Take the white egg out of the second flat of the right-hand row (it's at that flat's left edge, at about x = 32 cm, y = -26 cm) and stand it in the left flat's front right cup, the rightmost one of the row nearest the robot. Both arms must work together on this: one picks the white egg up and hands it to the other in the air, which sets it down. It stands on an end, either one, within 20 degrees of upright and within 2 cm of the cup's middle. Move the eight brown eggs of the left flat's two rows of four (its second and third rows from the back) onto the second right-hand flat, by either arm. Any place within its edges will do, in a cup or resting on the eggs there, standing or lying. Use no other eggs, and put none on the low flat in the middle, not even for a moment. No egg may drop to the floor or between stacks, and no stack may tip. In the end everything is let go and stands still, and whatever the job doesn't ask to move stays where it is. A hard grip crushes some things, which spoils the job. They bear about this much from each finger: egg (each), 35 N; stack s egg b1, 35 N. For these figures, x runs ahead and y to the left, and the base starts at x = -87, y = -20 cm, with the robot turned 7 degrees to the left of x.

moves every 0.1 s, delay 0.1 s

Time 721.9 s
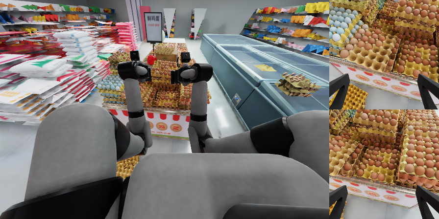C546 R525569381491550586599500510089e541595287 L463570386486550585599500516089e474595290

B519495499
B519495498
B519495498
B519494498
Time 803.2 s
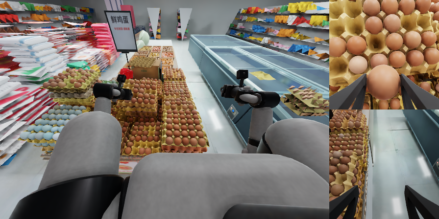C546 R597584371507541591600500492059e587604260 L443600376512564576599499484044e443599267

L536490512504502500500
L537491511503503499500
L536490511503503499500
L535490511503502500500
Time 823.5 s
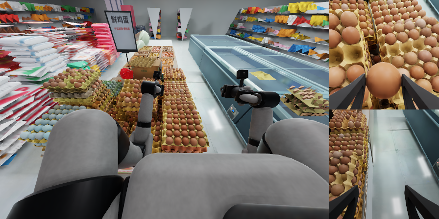C546 R597584371507541591600500492059e587604260 L493600388517559579598500479046e475602279

L522528498495497500500
L520531496494497500500
L517530495495497500500e514503494
L513526495496498500500
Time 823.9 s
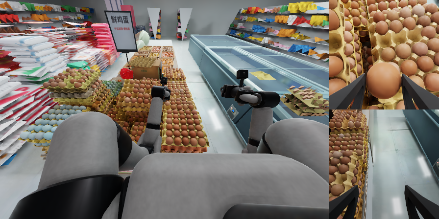C546 R597584371507541591600500492059e587604260 L502611388513564576598501483046e483603277

L510522495496499500500
L507512497
L506509497498499499500
L504510497498498500500
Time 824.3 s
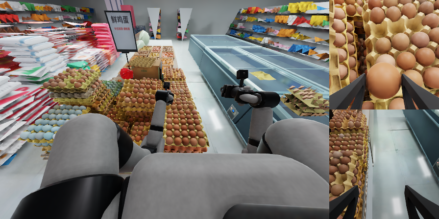C546 R597584371507541591600500492059e587604260 L506618386511567573599500484046e486604276

L505512497
L504511497498499500500e512501496
L502509498e513500497
L506508498498500498500
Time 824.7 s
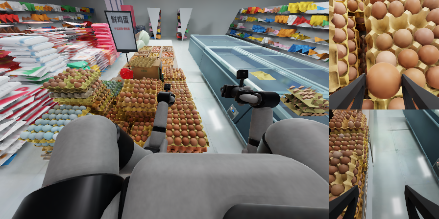C546 R597584371507541591600500492059e587604260 L506622386508569572599502487046e489604275

L506509497
L505509498498500499500
L503506498
L502502499
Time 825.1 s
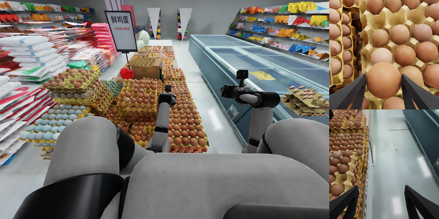C546 R597584371507541591600500492059e587604260 L508625385509570570599500487046e491604274

hold
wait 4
L498510498
L497519497
L497522498
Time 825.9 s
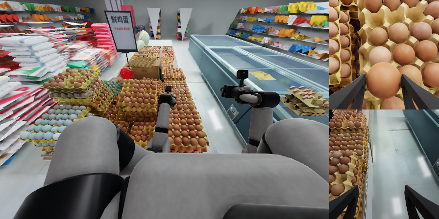C546 R597584371507541591600500492060e587604260 L509626385509570571599500487046e491604274

L497522498
L498516499
L499512500
L499509500
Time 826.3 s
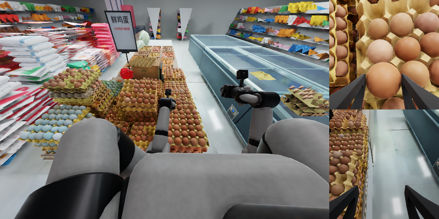C546 R597584371507541591600500492060e587604260 L508632385509570571599500487046e491605272

L499508500e505501497
L499505500500500500514e505501498
L500504499499500499505
hold
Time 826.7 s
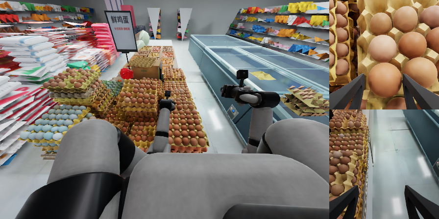C546 R597584371507541591600500492060e587604260 L507635384508571570599501488052e492606271

hold
hold
hold
hold
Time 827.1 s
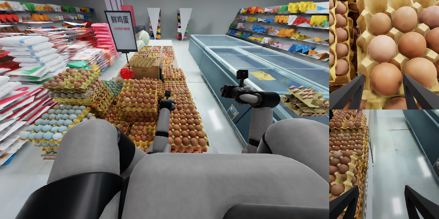C546 R597584371507541591600500492060e587604260 L507635384508571570599501488051e492606271

L501488498
L501475495
L501464495
L501462496502501500500
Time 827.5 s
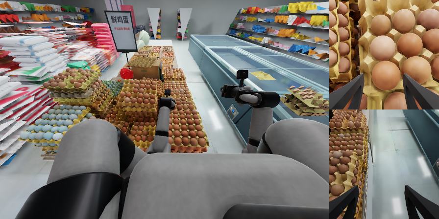C546 R597584371507541591600500492060e587604260 L507629383509571570599500488051e492605271

L496465498503501500500
L494464502504502500500
L489467506505504500500
L487467510507505499500
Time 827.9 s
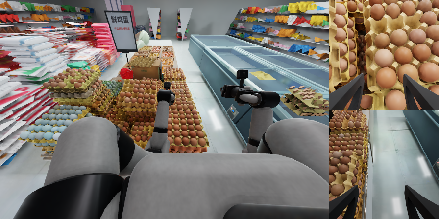C546 R597584371507541591600500492060e587604260 L506615383511568573599499485051e490604274

L482469512507503500500
L484470511507504500500
L482471509507504499500
L477472508506503500500
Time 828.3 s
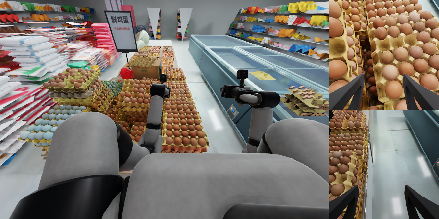C546 R597584371507541591600500492060e587604260 L500602387517560578598499479051e483603278

L472478504504502500500
L470480502504502500500
L466490497
L466496494500500501500
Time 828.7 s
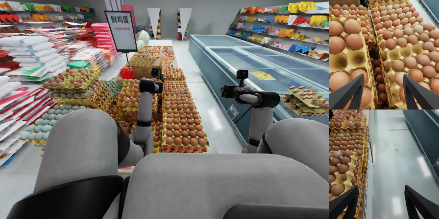C546 R597584371507541591600500492060e587604260 L488594389520555581597499477051e474602279

L465501491498498501500
L466503489497498501500
L467504489497499501500
L466505489497498501500
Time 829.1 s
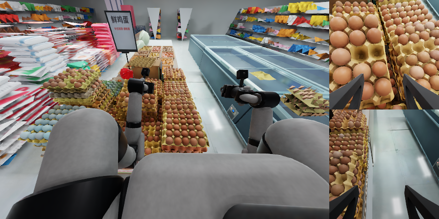C546 R597584371507541591600500492060e587604260 L474593386518557580598499479051e466602277

L466507488497498501500
L468507488497499501500
L466507488497498501500
L466506488497498501500
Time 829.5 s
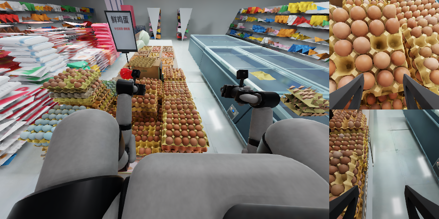C546 R597584371507541591600500492060e587604260 L460595382516559579598499481051e458602274

L467507488497498501500
L467507488497498501500
L468508487497499501500e477496487
L468509487496499501500e476495487
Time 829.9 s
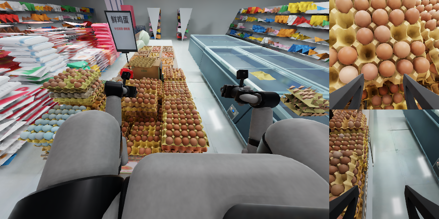C546 R597584371507541591600500492060e587604260 L447597378514562577599498484051e451601270

L465510487496498502500
L466511487496498502500
L469513485496499501500
L470513485496499501500
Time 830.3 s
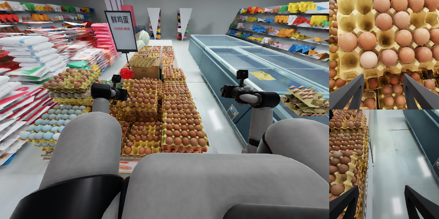C546 R597584371507541591600500492060e587604260 L433600372511566575599499487051e443599265

L469514484496498501495
L471515484496499501495
L471516483495499501500
L473517482495499501500
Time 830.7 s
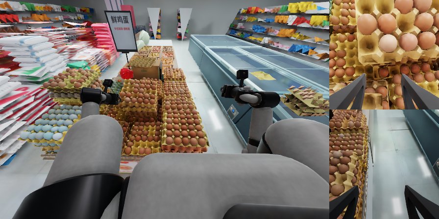C546 R597584371507541591600500492060e587604260 L421605366508570571599499489046e438598260

L474517482495499501500
L474518481494499501500e486494483
L475519480494499501500e486493483
L474519480495499502500
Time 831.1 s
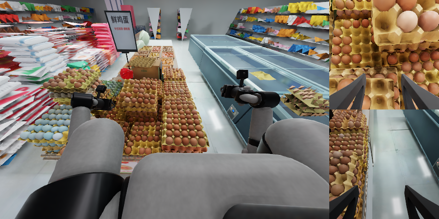C546 R597584371507541591600500492060e587604260 L411612359508575566600498491046e433597254

L475521480494498502500
L477522479494499501500
L477520479494499501500
L476521478494499501500
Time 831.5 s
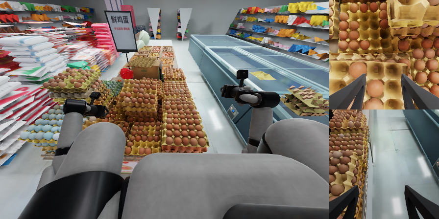C546 R597584371507541591600500492060e587604260 L401620351505580560600499494046e430595248

L478521479494499501500
L477521479494499501500
L477521479494499501500
L477520479494499501500
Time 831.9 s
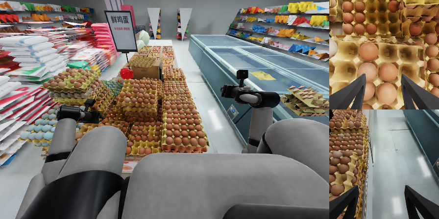C546 R597584371507541591600500492060e587604260 L392628342504584554600499495046e428594244

L486512487496500501500
L488513490497500502500
L488515492
L487519489497499501500
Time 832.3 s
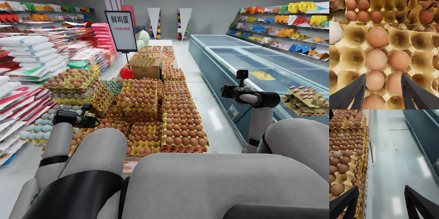C546 R597584371507541591600500492060e587604260 L386634337503586550600499496046e427593241

L493513492
L497510497
L497511499
L497513498
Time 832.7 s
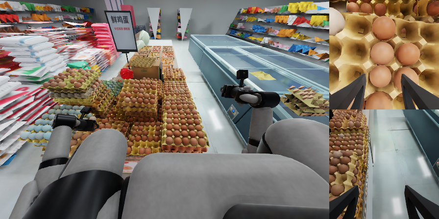C546 R597584371507541591600500492060e587604260 L384638335503587548600499497046e427593240

L497511498
L497509498
L497510498
L497510498
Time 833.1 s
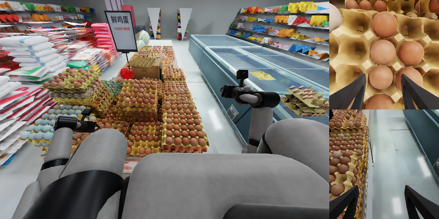C546 R597584371507541591600500492060e587604260 L383641335503587548600498496046e428594240

L498510498
L497506498
L498504499
L498503499
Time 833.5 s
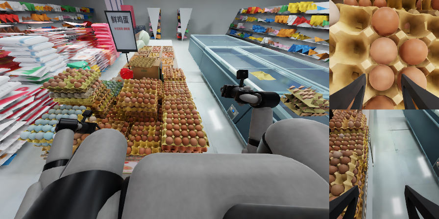C546 R597584371507541591600500492060e587604260 L383644334503588548600498496046e428594240

L498502499
L498502499
L498502499
L499502500
hold
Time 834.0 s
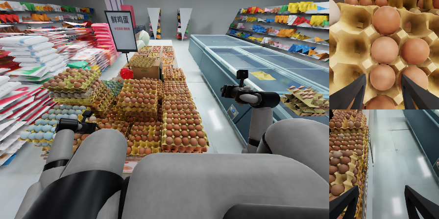C546 R597584371507541591600500492060e587604260 L383644334502588548600499496046e428594240

hold
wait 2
L498501499
L497502499
L497505498
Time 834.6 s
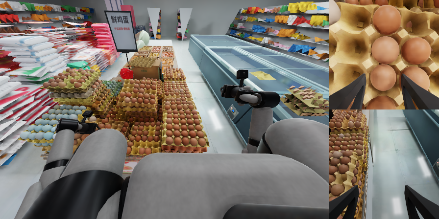C546 R597584371507541591600500492060e587604260 L382645334502588548600500496046e428594240

L499507499
L500506499
L501507500
L500506500
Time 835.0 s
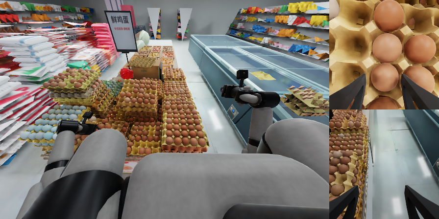C546 R597584371507541591600500492060e587604260 L382647334502588548600500496046e429595240

L501506500
L500505500
L500506500
L501506501
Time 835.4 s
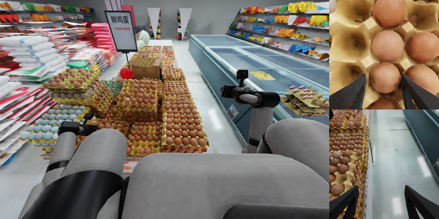C546 R597584371507541591600500492060e587604260 L382649333502588548600500496046e429595240

L501505501
L500503501499500500495
L500501500499500500495
L500501499499500500492
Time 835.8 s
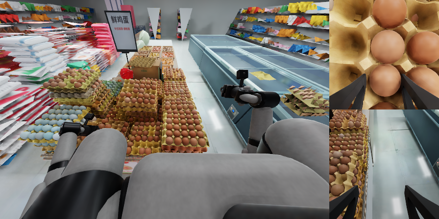C546 R597584371507541591600500492060e587604260 L382651334502588548600500496043e430596241

L500501499500500500492
L500501499500499499492
L500500499499499500495
L499500500499500500495
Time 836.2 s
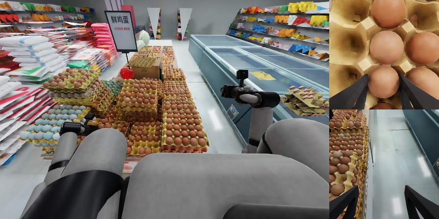C546 R597584371507541591600500492060e587604260 L382651334502588548600500496040e430596241

L500501499500500500506
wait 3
L500487500
L500474500
L500464501
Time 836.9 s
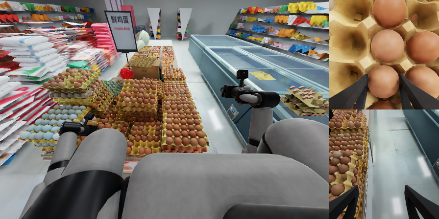C546 R597584371507541591600500492060e587604260 L382649333501588547600500497040e429595241

L503461505
L510464509502501499500
L515467512503501498500
L521472518505502498500
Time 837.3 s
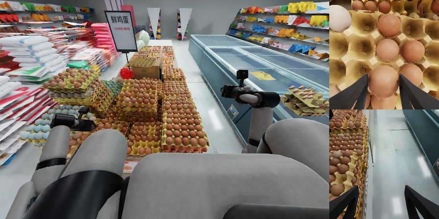C546 R597584371507541591600500492060e587604260 L383635334501588547600501498040e426592240

L522474523506502499500
L525476525507502499500
L527480523507502498500
L527480523507502498500
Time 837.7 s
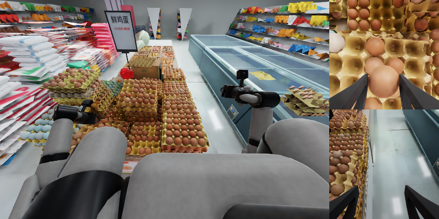C546 R597584371507541591600500492060e587604260 L391626342502584554600500495040e427592243

L526480523506502499500
L526478524507502499500
L526478524507502499500
L527479523507501499500
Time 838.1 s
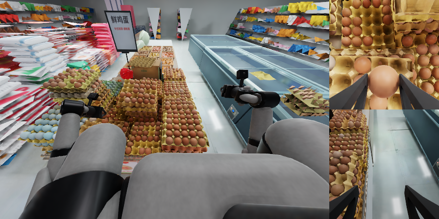C546 R597584371507541591600500492060e587604260 L400618350504580560600500493040e429594248

L528479523506502499500
L528479523506502498500
L528479522506502499500
L529480521506502499500
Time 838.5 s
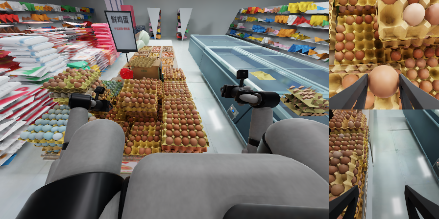C546 R597584371507541591600500492060e587604260 L411612359506575566600500491040e432596254

L530482520506502499500
L529482519506501499500
L531483518506502499500
L531484518505502500500
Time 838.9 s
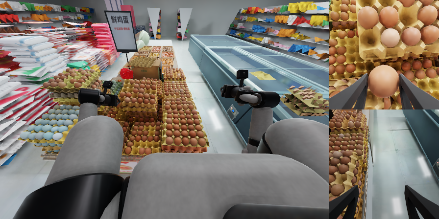C546 R597584371507541591600500492060e587604260 L423606366509570571599499488040e437598259

L531485517505501500500
L532485516505502499500
L533485516505502499500e509500513
L533487515504502499500e509500513
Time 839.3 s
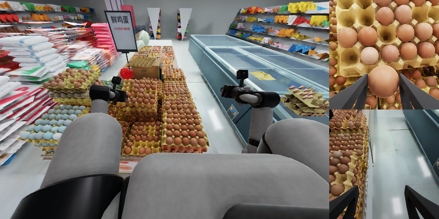C546 R597584371507541591600500492060e587604260 L435602373510566574599500486040e442599265

L536488514504503499500
L535489512504502499500
L534490512504502499500
L535490512504502499500
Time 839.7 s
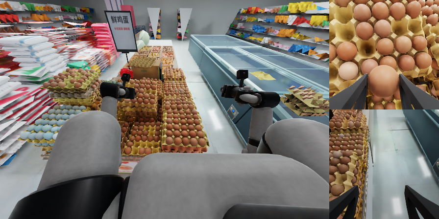C546 R597584371507541591600500492060e587604260 L449599378514563576599499483040e447600269

L535490512504502499500
L535490512503502499500
L534490511503501500500e512498512
L534490512504502499500e511498511
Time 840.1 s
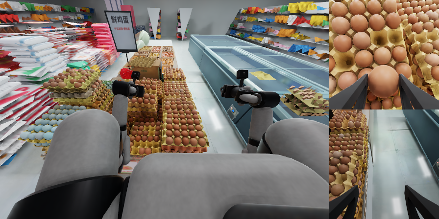C546 R597584371507541591600500492060e587604260 L463597382515560578598500481040e454601273

L536492512504503498500
L536493512503502499500
L536493512503502499500
L535495513504502499500
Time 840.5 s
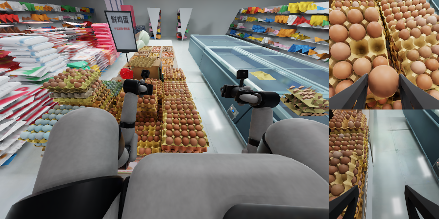C546 R597584371507541591600500492060e587604260 L477596385518558579598499478040e460601277

L534497512504502500500
L535500511503502499500
L534499512502502499500
L534501512e514496509
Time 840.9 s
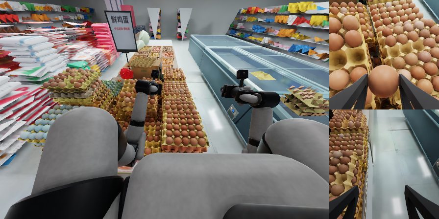C546 R597584371507541591600500492060e587604260 L491597389521557580597500475040e467600280

L535502512502502500500
L535505511502503499500
L534507511502503499500
L532508511
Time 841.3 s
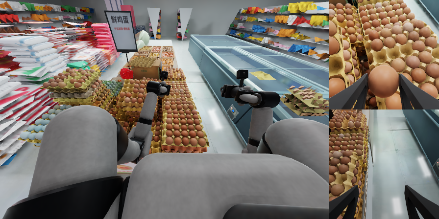C546 R597584371507541591600500492060e587604260 L505601393523556579596500472040e473599283

L532509510501502499500e523498504
L532510510e524498504
L534512509500503498500
L534517507500503499500
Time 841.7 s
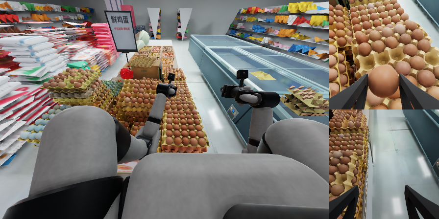C546 R597584371507541591600500492060e587604260 L517607397524556579596500470040e480598284

L531515509500502500500
L529511509501502500500
L526506508e520494504
L520504507501501500500e518495503
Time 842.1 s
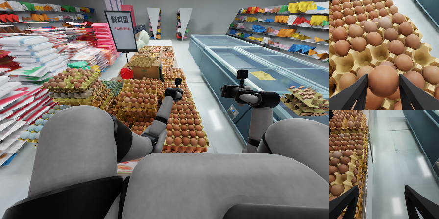C546 R597584371507541591600500492060e587604260 L528616399526558577595501468040e486596286

L515500504
L510502504
L509500506501501499500
L511501505
